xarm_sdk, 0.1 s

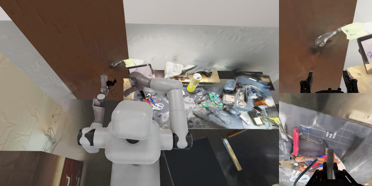R 428 -65 49, -8 -31 -95, 97 21 -15, 14. L 567 236 108, 94 -14 -31, -15 -99 0, 70. Camera -164 -32 1217, 48 1 -88, 3 -100 0
right.set_servo_cartesian([428.4, -65.1, 48.7, -171.0, 16.7, 104.8])
right.set_gripper_position(166)
left.set_servo_cartesian([567.3, 235.8, 107.6, 179.7, -72.2, -8.2])
left.set_gripper_position(850)

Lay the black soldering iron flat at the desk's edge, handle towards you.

right.set_servo_cartesian([427.3, -64.9, 54.1, -171.1, 16.8, 104.7])
right.set_gripper_position(0)
